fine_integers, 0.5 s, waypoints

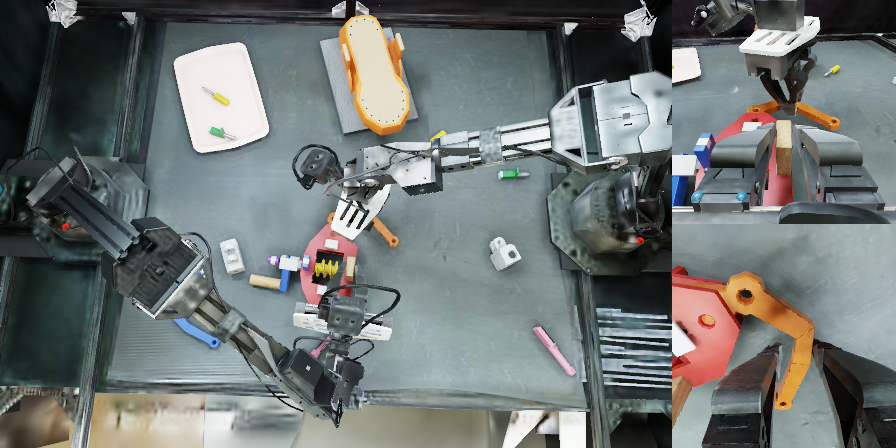R -8 -34 37, 0 -1 -100, 87 -49 1, 23. L -112 -4 86, 96 -13 -26, -14 -99 1, 14. Camera -284 22 937, 28 0 -96, 2 -100 1
-760,-3375,3661,27007,15790,-51,2268,-11231,-447,8599,24237,-1612,18494,1383

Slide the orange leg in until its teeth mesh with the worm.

-324,-3272,3458,27417,15079,-53,2166,-11228,-456,8599,24221,-1604,18515,0
